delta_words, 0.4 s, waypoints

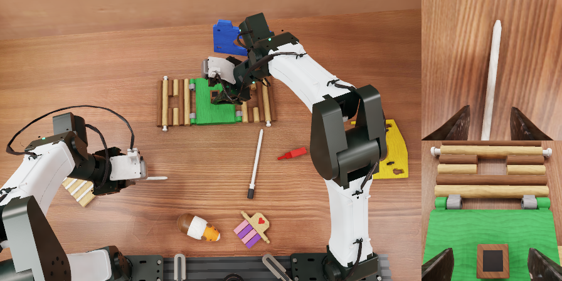R -13 722 388, -67 74 -1, -3 -1 100, 59. L -228 744 167, 39 92 5, 9 2 -100, 35. Camera 786, -4 94 33, 100 4 0

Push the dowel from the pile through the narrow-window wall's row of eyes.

R left 4 down 25 away 2 tipnear 1 close 1 L right 3 down 27 away 2 tipnear 1 cw 4 tipright 1 open 1
